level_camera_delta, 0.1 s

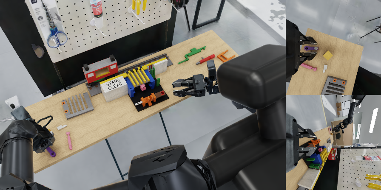R 142 870 625, -98 19 -3, -3 3 100, 35. L -383 937 394, -18 97 18, 70 0 71, 28. Camera 1080, 0 83 56, 100 0 0

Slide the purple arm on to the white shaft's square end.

R500500500500500500501 L498508502500500500499
